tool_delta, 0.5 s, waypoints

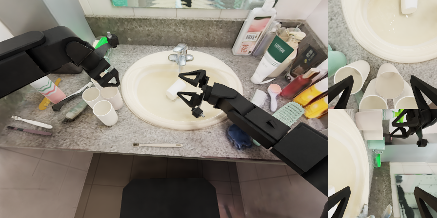R 60 428 348, -92 3 39, -2 -100 3, 99. L -196 387 358, 23 94 24, 69 1 -72, 90. Base. Camera 528, -1 87 50, 100 1 0

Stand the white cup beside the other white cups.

R500500500500500500501 L502504499499501500501 B500500500
